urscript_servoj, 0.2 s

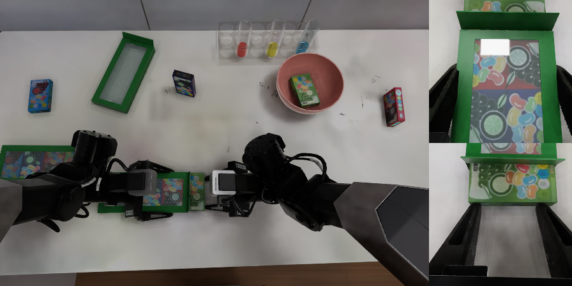R joints 40 123 -52 -23 34 -37, 266 21 16, 1 79 -61, 100 0 1, 52. L joints -18 114 -41 -8 -48 63, 269 114 15, -1 -80 -60, -100 1 -1, 87. Camera 183 14 622, 30 -1 -95, -2 -100 0
servoj([0.7063, 2.1466, -0.9017, -0.4027, 0.6019, -0.6496]) # right
rq_move(119) # right
servoj([-0.3078, 1.9965, -0.7142, -0.1356, -0.8399, 1.1048]) # left
rq_move(30) # left

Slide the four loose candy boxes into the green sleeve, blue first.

servoj([0.7271, 2.1579, -0.9164, -0.4083, 0.5886, -0.6334]) # right
rq_move(122) # right
rq_move(36) # left
